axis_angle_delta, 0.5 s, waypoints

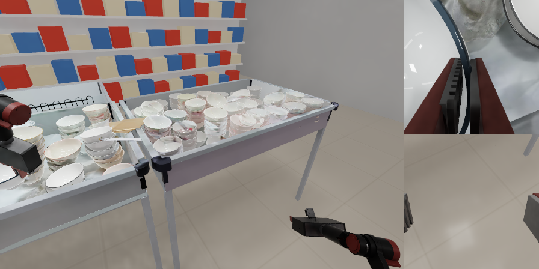R 615 -409 -115, 75 -1 -67, -2 -100 -1, 70. L 585 595 156, 20 31 -93, -16 -92 -34, 5. Base. Camera 100 -2 582, 87 0 -50, 0 -100 0

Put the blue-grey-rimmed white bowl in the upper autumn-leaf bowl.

right position: 0.0 0.0 0.0
left position: 0.4 -1.4 2.2; rotation: -0.86 0.49 0.13 0.2; gripper: 0.0
base: 0.0 0.0 -0.1
